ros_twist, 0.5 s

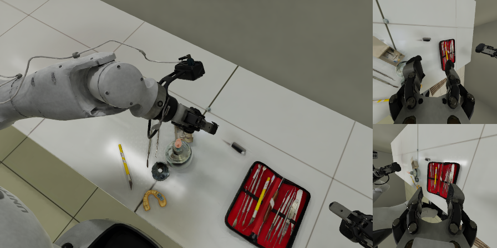R 439 -433 170, 38 67 -64, 13 -72 -68, 60. L 457 -95 177, 40 -58 -71, -13 -80 59, 52. Camera 190 -217 733, 39 25 -88, 54 -84 0

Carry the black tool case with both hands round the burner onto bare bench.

right_twist: {linear: {x: 0.000, y: 0.000, z: 0.000}, angular: {x: 0.00, y: 0.00, z: 0.00}}
right_gripper: {position: 0.060}
left_twist: {linear: {x: 0.082, y: 0.186, z: 0.024}, angular: {x: 0.26, y: -0.33, z: 0.00}}
left_gripper: {position: 0.059}
